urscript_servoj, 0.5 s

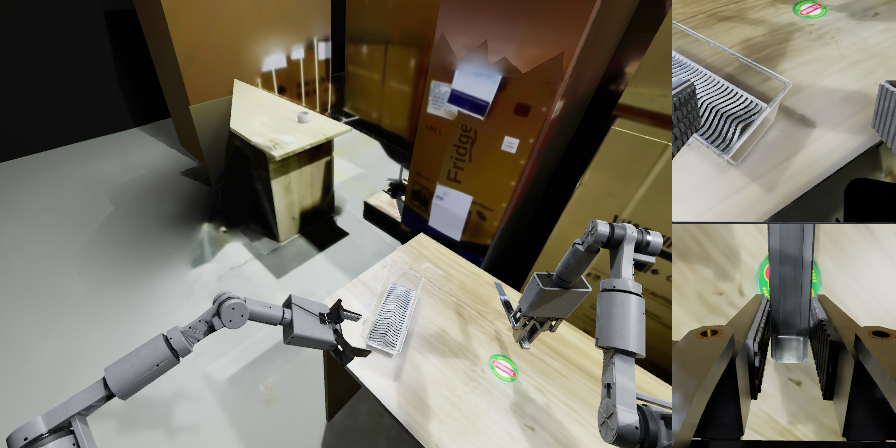R joints -75 94 129 -102 6 119 -18, 477 -447 149, 0 1 -100, -4 -100 -1, 20. L joints 55 106 -61 -73 -52 48 42, 461 -63 169, 14 -83 -55, -99 -17 1, 81. Torso joints 232. Base. Camera 57 1 838, 77 0 -64, 1 -100 0
servoj([-1.3032, 1.6486, 2.2481, -1.7732, 0.0974, 2.0694, -0.3166]) # right
rq_move(191) # right
servoj([0.9639, 1.8417, -1.0724, -1.2717, -0.9074, 0.8458, 0.7264]) # left
rq_move(0) # left
set_torso([0.232])
set_base([0.000, 0.000, 0.0000])

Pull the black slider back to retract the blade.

rq_move(255) # right
servoj([0.9449, 1.8462, -1.0494, -1.2592, -0.9677, 0.8545, 0.7855]) # left
set_base([0.000, 0.000, -0.0002])
